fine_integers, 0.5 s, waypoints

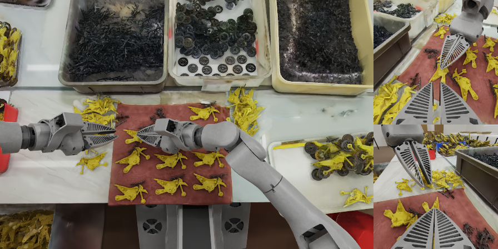R 514 186 26, 19 80 -57, 97 -23 -1, 0. L 506 272 61, 22 -61 -76, -92 -38 3, 15. Camera 298 32 830, 30 0 -95, -1 -100 0
51422,18593,2620,-18600,-14675,-9621,0,50580,27152,6144,21830,-14422,7754,1498

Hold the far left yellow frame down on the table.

51517,18979,2035,-18561,-14723,-9645,0,53455,26583,8360,21483,-14769,8155,1533
